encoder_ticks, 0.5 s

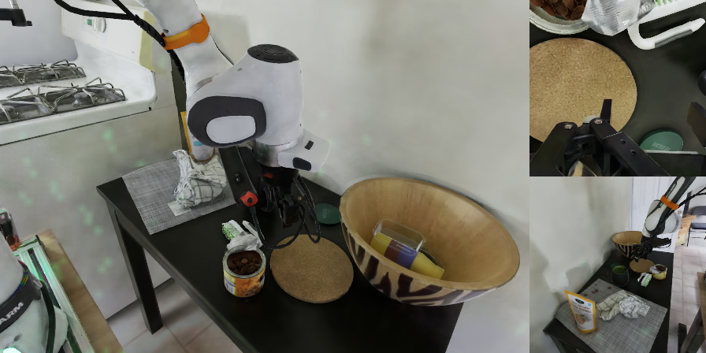R joints -14 6 1 -148 21 165 -5, 477 -115 106, 21 6 -98, 46 88 15, 72. Camera 92 -423 513, 61 58 -54, 71 -70 5
1887,2111,2063,361,2291,3926,1987,72

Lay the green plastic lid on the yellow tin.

1979,2277,1990,582,2142,3810,2276,89
